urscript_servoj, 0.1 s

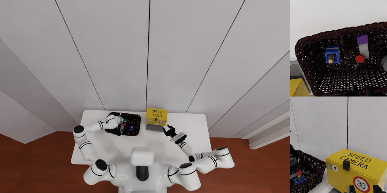R joints 30 64 -3 104 -81 -50 -32, 372 -175 195, 77 52 -37, 56 -83 1, 39. L joints -54 -71 -37 -90 -61 54 -48, 448 177 144, 41 -13 -90, 28 96 -1, 21. Camera -96 -8 1435, 52 1 -85, 4 -100 1
servoj([0.5152, 1.1125, -0.0496, 1.8115, -1.4156, -0.8779, -0.5619]) # right
rq_move(93) # right
servoj([-0.9496, -1.2373, -0.6429, -1.5736, -1.0609, 0.9500, -0.8331]) # left
rq_move(169) # left

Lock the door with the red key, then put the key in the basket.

halt
